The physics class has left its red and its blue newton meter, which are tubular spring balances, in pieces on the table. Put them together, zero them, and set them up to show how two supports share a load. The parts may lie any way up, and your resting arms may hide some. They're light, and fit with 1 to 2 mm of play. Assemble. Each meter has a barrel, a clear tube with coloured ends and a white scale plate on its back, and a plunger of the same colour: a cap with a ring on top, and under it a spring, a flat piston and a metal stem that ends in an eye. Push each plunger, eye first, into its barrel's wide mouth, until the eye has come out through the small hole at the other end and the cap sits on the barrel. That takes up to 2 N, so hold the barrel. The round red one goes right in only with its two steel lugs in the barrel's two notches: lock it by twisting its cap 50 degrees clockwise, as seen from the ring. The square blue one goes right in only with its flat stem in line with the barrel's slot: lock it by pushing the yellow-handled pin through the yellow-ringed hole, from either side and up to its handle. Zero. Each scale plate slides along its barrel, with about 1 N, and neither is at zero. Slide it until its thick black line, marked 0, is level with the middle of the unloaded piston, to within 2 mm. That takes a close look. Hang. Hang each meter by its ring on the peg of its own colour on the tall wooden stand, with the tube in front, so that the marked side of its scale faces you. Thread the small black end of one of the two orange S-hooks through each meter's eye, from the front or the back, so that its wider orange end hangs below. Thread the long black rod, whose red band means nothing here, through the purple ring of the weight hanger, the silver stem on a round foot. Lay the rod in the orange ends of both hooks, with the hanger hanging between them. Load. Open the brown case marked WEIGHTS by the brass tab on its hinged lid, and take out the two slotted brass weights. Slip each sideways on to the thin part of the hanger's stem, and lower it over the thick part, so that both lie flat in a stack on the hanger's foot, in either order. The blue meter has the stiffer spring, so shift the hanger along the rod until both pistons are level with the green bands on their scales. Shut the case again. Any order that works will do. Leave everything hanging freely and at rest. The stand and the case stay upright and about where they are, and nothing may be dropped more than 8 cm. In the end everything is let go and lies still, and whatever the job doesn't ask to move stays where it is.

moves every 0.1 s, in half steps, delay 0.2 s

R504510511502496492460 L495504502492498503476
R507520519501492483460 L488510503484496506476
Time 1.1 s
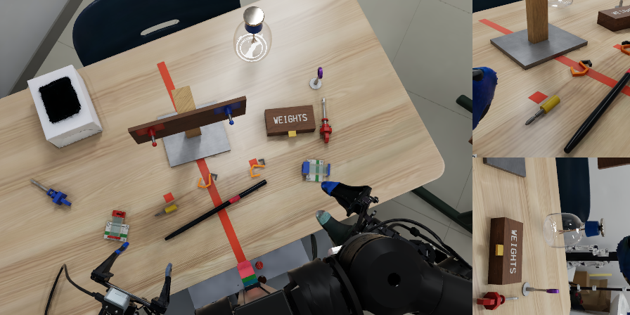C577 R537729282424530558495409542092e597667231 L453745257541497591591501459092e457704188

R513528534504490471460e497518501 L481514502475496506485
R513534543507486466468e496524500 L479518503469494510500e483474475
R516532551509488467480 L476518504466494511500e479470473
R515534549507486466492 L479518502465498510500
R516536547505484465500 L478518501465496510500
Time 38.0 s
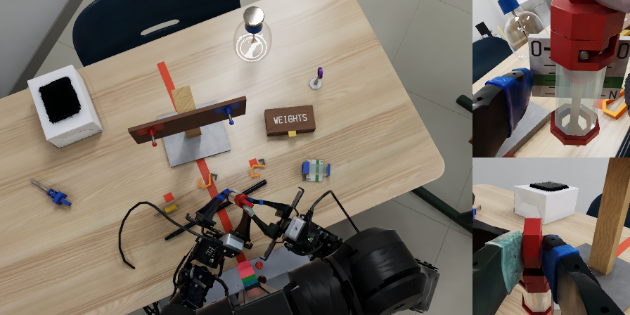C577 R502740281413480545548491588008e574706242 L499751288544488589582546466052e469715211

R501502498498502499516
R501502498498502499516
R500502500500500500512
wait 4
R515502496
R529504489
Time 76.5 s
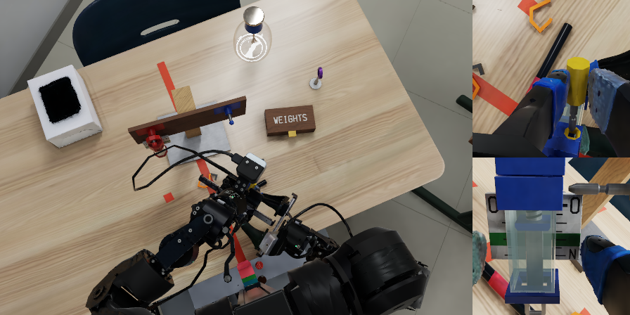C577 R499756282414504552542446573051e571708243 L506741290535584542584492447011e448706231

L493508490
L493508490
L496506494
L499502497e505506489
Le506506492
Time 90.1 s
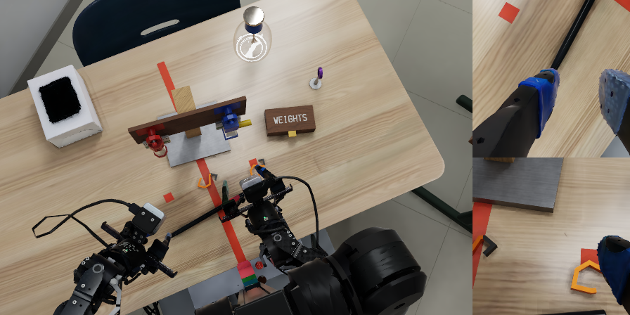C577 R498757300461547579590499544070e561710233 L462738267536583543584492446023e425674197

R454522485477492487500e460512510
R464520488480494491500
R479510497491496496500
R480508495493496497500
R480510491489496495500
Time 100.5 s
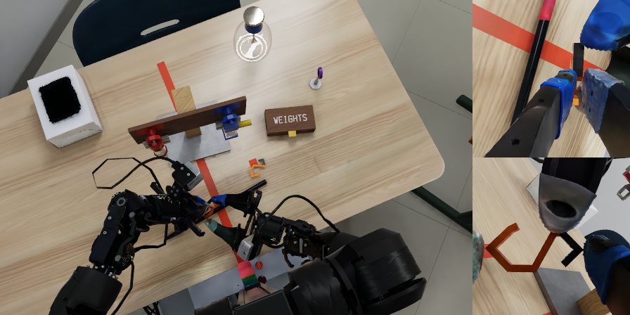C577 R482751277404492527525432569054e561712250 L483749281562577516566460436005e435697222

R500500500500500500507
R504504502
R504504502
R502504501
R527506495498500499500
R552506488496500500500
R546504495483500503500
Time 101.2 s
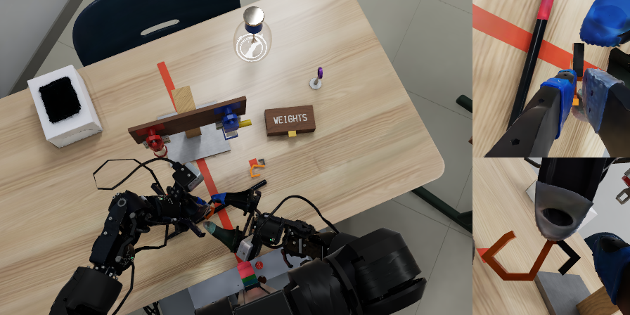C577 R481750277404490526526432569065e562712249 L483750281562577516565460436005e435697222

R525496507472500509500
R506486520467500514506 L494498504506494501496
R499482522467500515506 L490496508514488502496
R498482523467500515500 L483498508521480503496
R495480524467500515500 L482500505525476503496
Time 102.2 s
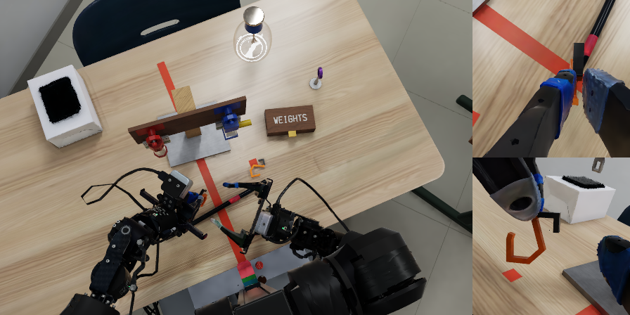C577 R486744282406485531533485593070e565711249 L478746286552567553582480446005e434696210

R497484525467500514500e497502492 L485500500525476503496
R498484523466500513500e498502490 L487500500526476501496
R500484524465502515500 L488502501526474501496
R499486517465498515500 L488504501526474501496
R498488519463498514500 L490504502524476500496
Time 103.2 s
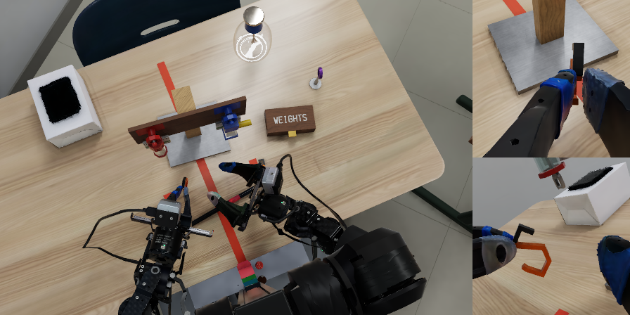C577 R485737293409483538527547584070e565711249 L469743291515531594599501483005e443701199

R499486517466498513500e515492520 L489498510528474502496
R492486512468494512500 L487498509528474502496
R492482514467496515500 L490500508527474499496
R495488506481496509500 L489500510527472499496
R499494502e509494519 L489500510527472499496
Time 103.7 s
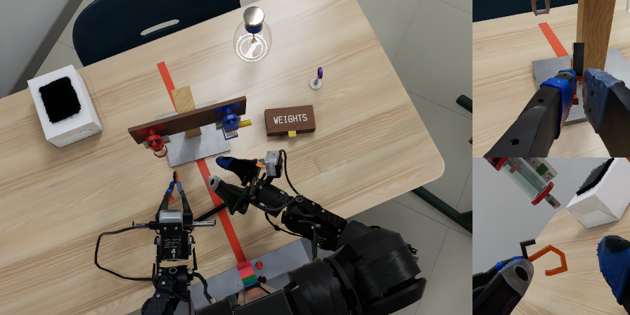C577 R484733298411485544519575564070e567710251 L465741293493506600600505507005e454708200

Re508494521 L491498511524476500496
L489498515522480501496
L489498519515486500496
L490500522508492497496
L493498519505494498496
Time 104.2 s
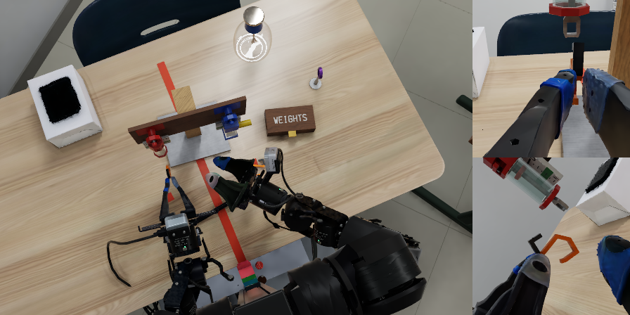C577 R484732298411485542515578560070e568709254 L462740295474485595596503527005e465713206

Re504494520 L494498517
Re505494522 L495500515
L492502516
L492504516
L495502511
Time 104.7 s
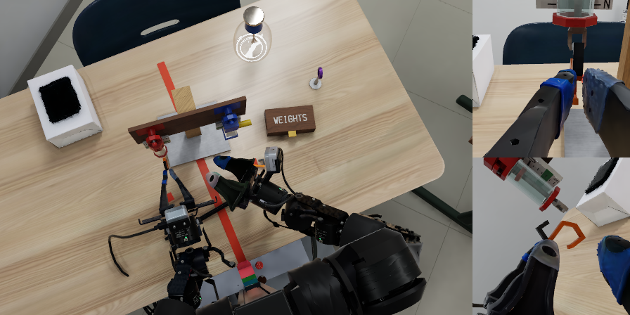C577 R484732299411485542515578561070e569708256 L460740299470482594595502530005e467714211

L497500505
hold
hold
hold
hold
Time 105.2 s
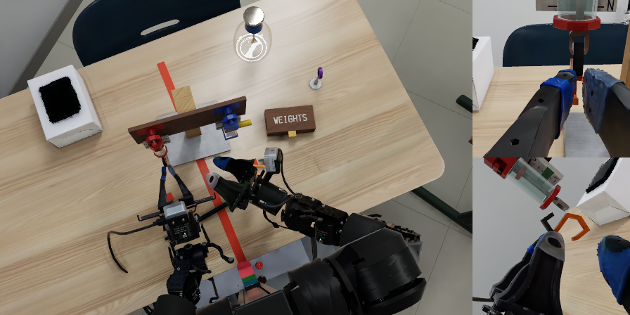C577 R484732299411485542515578560070e569708256 L460740300470481594595502531005e467715213

hold
L499502502
L500504504499500497496
L499502506
L501500507500500496496
L501500507
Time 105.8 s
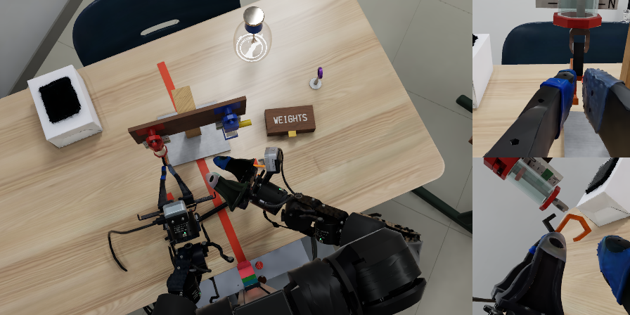C577 R484732299411485542515578560070e569708257 L459740301470482594595500531005e467715213

L501500507500500496496
L500500504
hold
hold
hold
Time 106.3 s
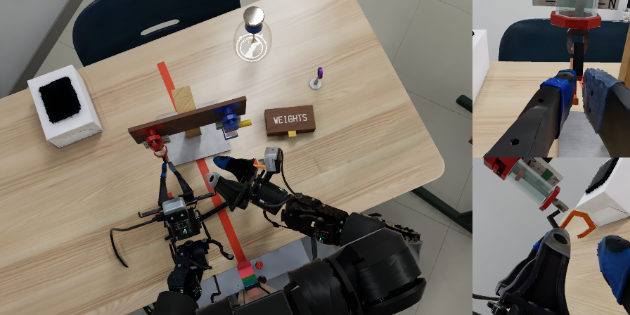C577 R484732299411485542515578560070e569708257 L460740302469483594595498531005e467715214

L498500504
L497500505
L495500506
L495500506
L497502505
L502502505
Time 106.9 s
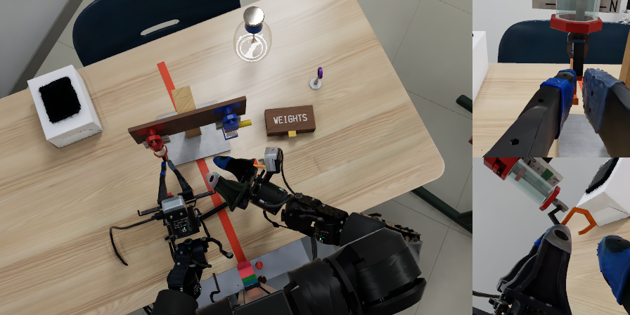C577 R484732299411485542515578560070e569708257 L459740303469483594595498531005e467715215

L504502502
L504500502
L504500502
L505500503
L500500504
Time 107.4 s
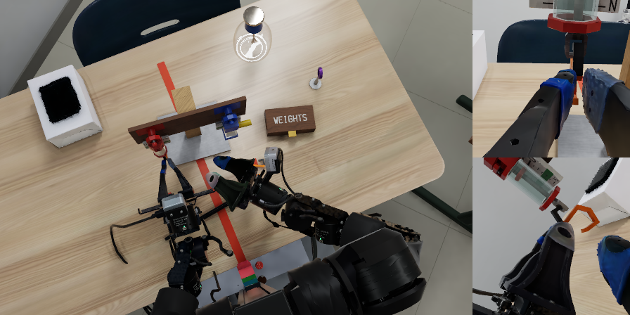C577 R484732299411485542515578560070e569708257 L459740304469483594595497531005e468715216

L497502507e487498509
L496502505e487498509
hold
L496500498
hold
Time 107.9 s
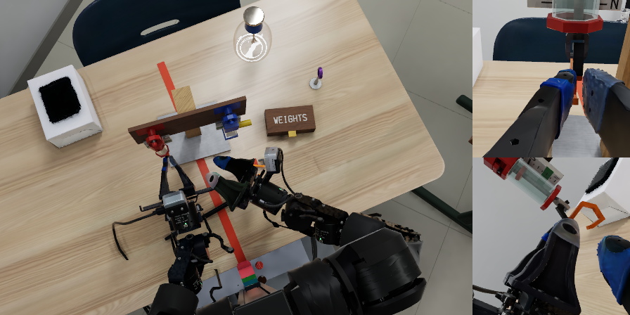C577 R484732299411485542515578560070e569708257 L460740306469484594595496530005e467715217

hold
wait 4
L495500502
L493502506497500501496
L493502506491500500496
L498504504486500496496
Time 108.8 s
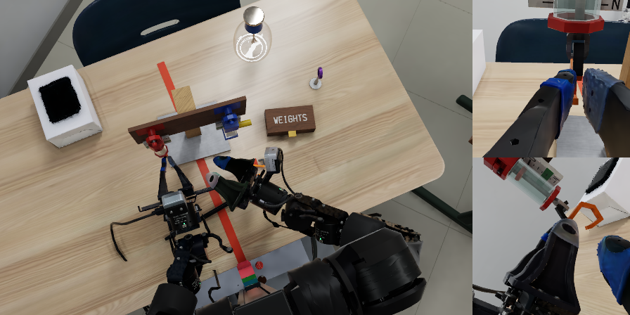C577 R484732299411485542515578560070e569708257 L459740306469483594595498531005e466715217

L502500501485502493496
L503504497483502494496
L503500495483500494496
L503500493483502494496
L506500492484502492496
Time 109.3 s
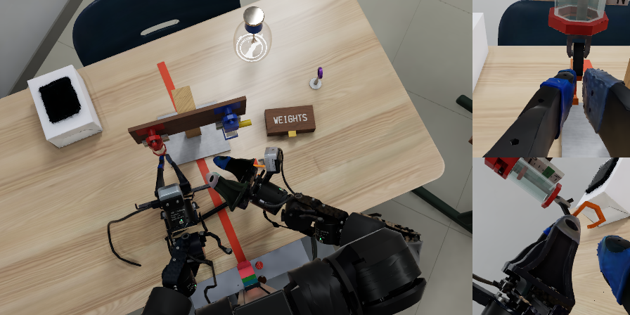C577 R484732299411485542515578560070e569708257 L458741307468498595595499532005e462714214

L504500491481502493496
L505498494489502495496
L503498497e505500489
L503502497e510502493
L503502497
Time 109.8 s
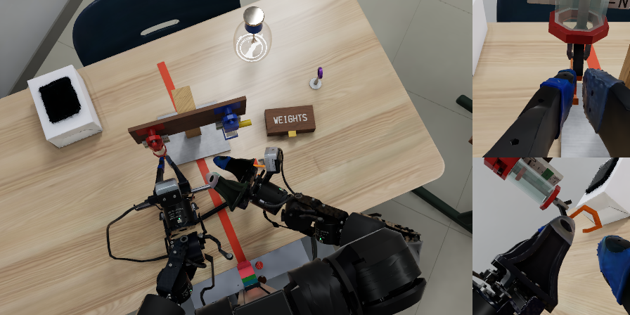C577 R484732299411485542515578560070e569708257 L458741306469509595595498531005e459713211

L505502498
L504500500
L504500500
hold
hold
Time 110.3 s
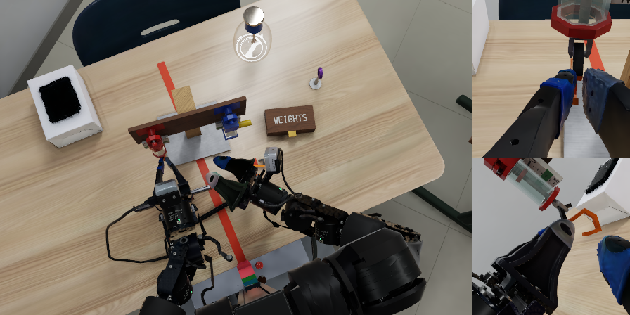C577 R484732299411485542515578560070e569708257 L458741305469509595595498531005e460713210

hold
hold
L500500500500500500514
L500500500500500500511
L500500500500500500509
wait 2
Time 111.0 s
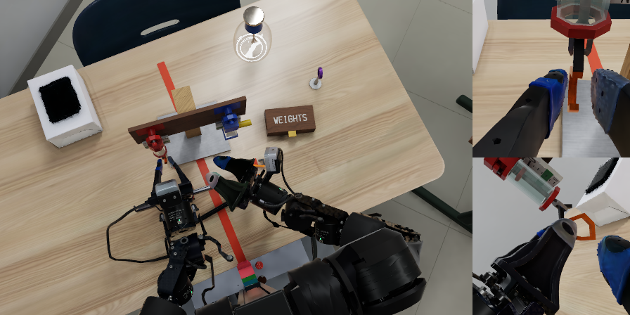C577 R484732299411485542515578560070e569708257 L458741305469510595595498531015e460713210

hold
L503498484
L507498466
R504508500499502493485 L504500453
R512516499497502483485 L496502447
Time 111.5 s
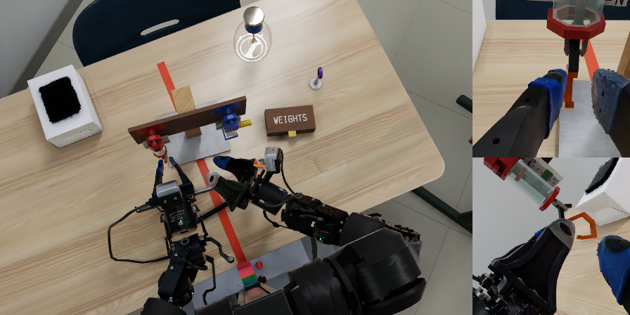C577 R484732299411485542515578560070e570708256 L460741303470509595595497530015e460712208

R519524498495504473491 L466502454e498486453
R523530497493504468500 L440504459e489484457
R515520496495502478500e524484505 L444504470
R517520501496504476500 L476504485
R521530498493504468500 L494500495
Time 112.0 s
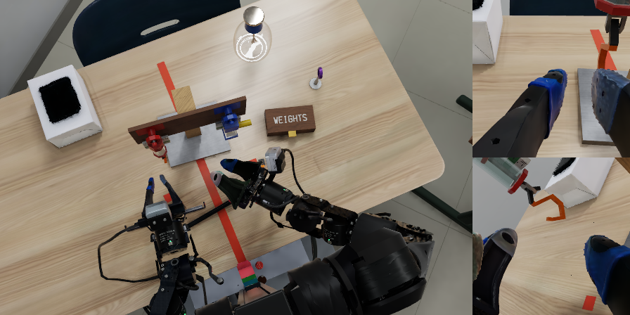C577 R487737300411502546531576557055e574705257 L453740294470509595595498531015e459710200

R524530500492504465500
R528532497493504464500
R527530499494506464500
R526530501494506464500e509494489
R526530501493506464500e505498489
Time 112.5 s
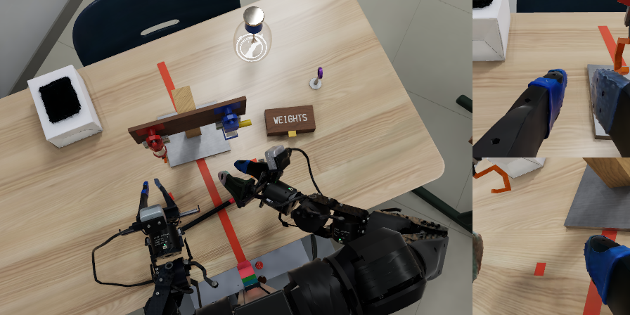C577 R492744301418529549555566552055e579702258 L452741293470510595595498531015e458709198

R529528504493508464500
R525528503494506466500 Le511502496
R523530502494506466500 Le512502497
R522528504494506464500
R520526500494504466500 L506502501
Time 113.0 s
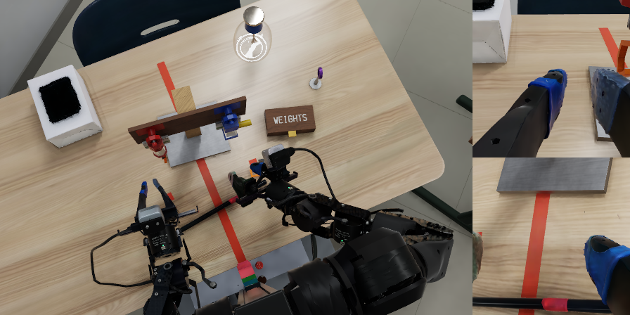C577 R499753302436557552577547543055e580701257 L451740293469509595595498531015e458709198

R522528501492504465500 L502502501
R522530501492506465500
R511516501497502479500e483514494
R509516500498502481500e483516490
R517522501494506480500
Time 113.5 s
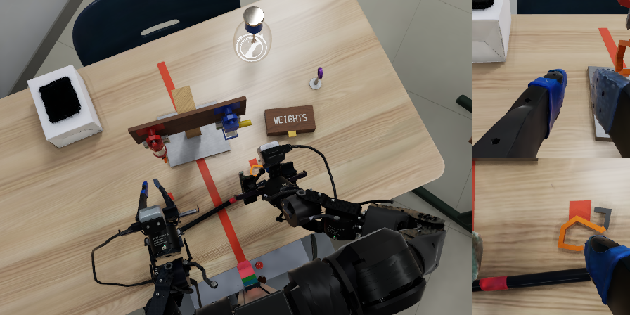C577 R506760303459576551590523538055e577702261 L451740293469509595595498531015e459710198

R518524499493506477500
R508512502497502488500
R505510498497504492500
R513514501497504488500
R512518497493504486500
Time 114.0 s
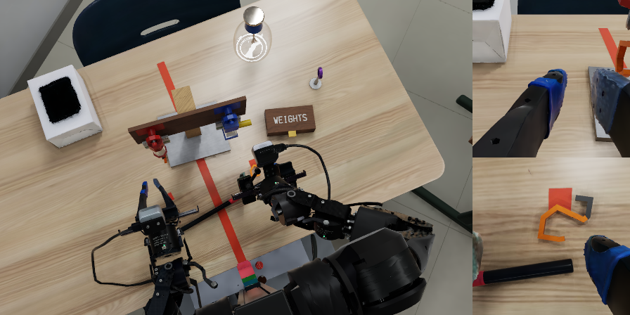C577 R508763303472582550593511536055e573705259 L451740293469509595595498531015e459710198

R512516497495504487500
R514516498496506485500e478516477
R511514496496506489500e480514476
R505510494495504497500
R504506495
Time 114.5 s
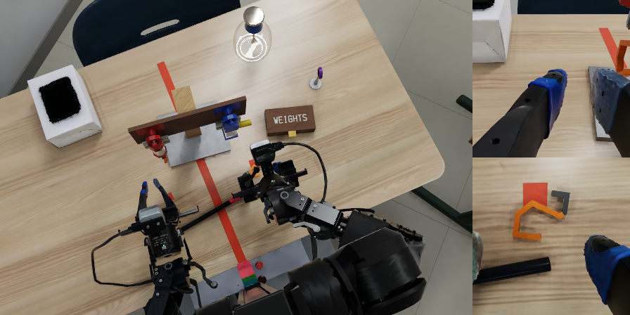C577 R511766304483585549594500533055e569708256 L451740293469509595595498531015e459710198

R504506495
R504506495
R504506495
R502504496
hold
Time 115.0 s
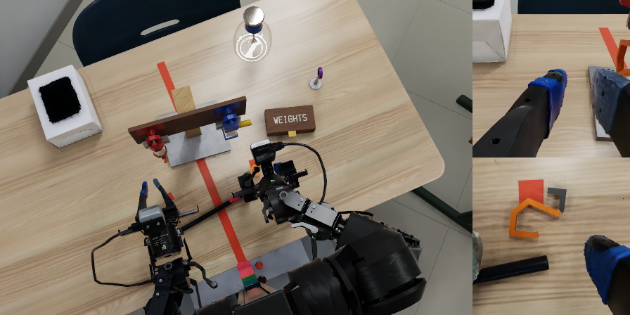C577 R512767304484586549595499532055e568709255 L451741293469509595595498531015e459710198

hold
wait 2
R497516507
R492528514
R492528518500498500500
R492518523e470512484
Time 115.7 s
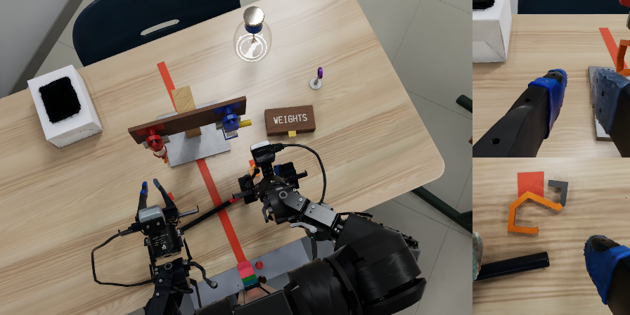C577 R511769303485587547595500532055e567709254 L451741293469509595595498531015e459710198

R495514520e471512478
R498516510
R502516505
R500510509
R494506513e481506489
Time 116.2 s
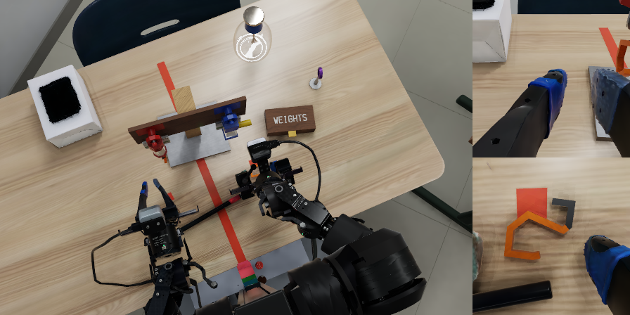C577 R510775306484587546594500533055e561712252 L451741293469509595595498531015e459710198

R492506516e476508489
R495506511
R502506505501502498471
R502502505503500499471
R499502502500500500483
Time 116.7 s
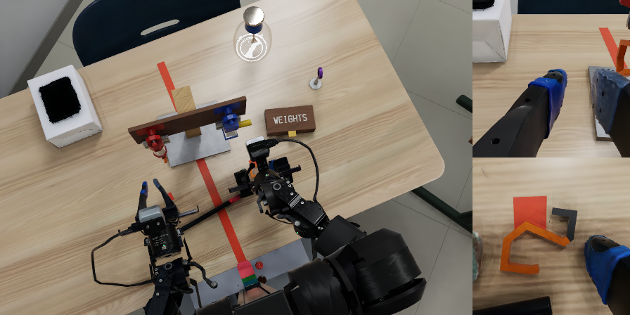C577 R509777308484587547594500533049e558713250 L451741293469509595595498531015e459710198

R497500501499500502487
R498500499499500502487
R498500499500500500487
hold
hold
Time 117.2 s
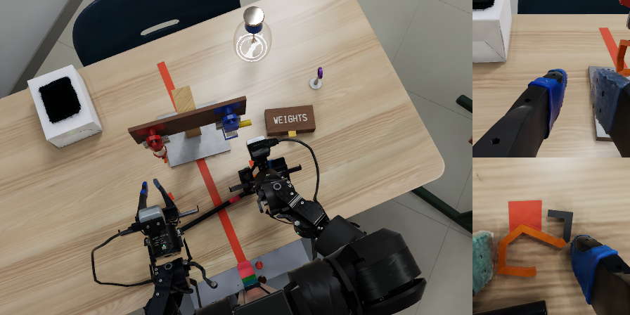C577 R510777309484586548595499532040e558713250 L451741293469509595595498531015e459710198

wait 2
R502488501
R504474500
R502454501
R503444503
R497450492501500507490e505500469 L496514489503500488500
R491458481500502515490e501500454 L492528479505502476500
R491464467494506523490 L486538467505502469500
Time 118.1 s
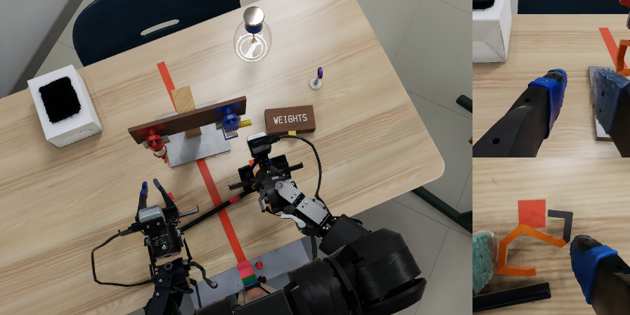C577 R510769308483587547595501533040e561712250 L451741293470509595595496530015e460710198

R488460468495506526490 L487538466509502467500
R483458470496506527490 L493536464507500466500
R477460469496506527490 L498532466507500466500
R460462473496506529490e484498458 L512522468510502465500
R446464473494506532490e476500461 L518520471508502464500
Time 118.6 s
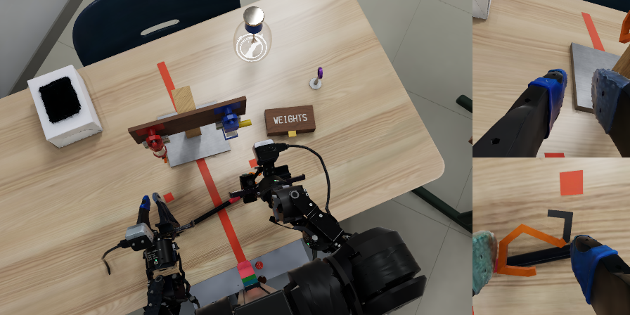C577 R506761300469585542594521528040e562711240 L451749286477510597591467525015e461709196

R437468480494506532490 L532510473507502466500
R434472490495506531490 L539500476508500468500
R447480495496504522490 L535498481506500477500
R445484499498504519490 L537490486507500479500
R437484502500504520490 L538486489507500479500
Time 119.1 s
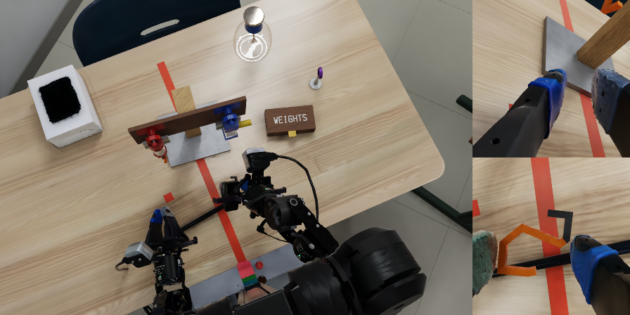C577 R492754293449577538586546521040e557711234 L457752280482510598579442520015e463708193

R433484498497504521490e480508519 L543486489507502479500
R452488500498502514490e494506523 L533490491505502485500
R465490499503500508490 L525492498503500488500
R472492498502502505490 L522492504502498490500
R473492496499502506490 L522492506502500490500
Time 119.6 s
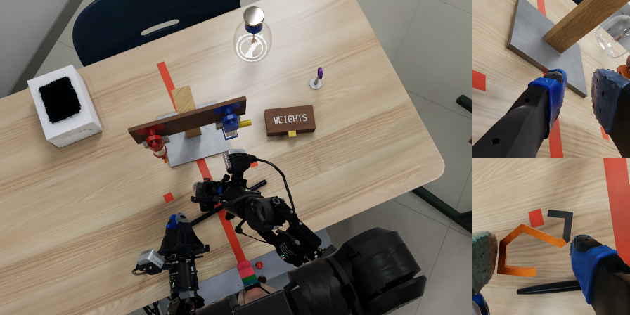C577 R479751292439570537578560517040e551713236 L466751277485508599570430516015e466708190

R476490500501500507490e501504518 L518494504503500493500
R482492501e508504521 L512496503
R487494500504500502490 L512496503502500496500
R487496500 L510496502500500496500
R487494500501502503490 L512496503500500496500
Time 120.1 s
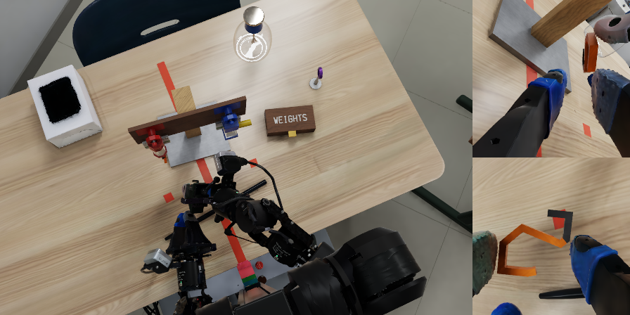C577 R473750291435567536575564516040e550713238 L470750278486507599566426515015e468708190

R484492501e502502514 L512496503503500495500
R492492503e506502516 L508498502
R497494505
R504498506
R501496507
